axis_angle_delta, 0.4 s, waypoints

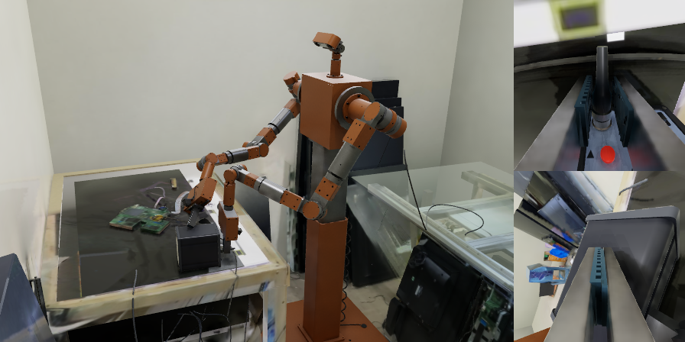R 647 183 148, 46 68 -57, 28 -72 -63, 0. L 522 190 27, 7 0 -100, 10 99 1, 16. Camera 945 1677 896, -32 -88 -34, -94 34 0

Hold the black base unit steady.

right position: -0.1 -0.1 -0.3; rotation: -0.60 0.79 0.11 0.7
left position: 0.3 0.0 0.0; rotation: -0.24 -0.96 0.16 0.7; gripper: 0.0
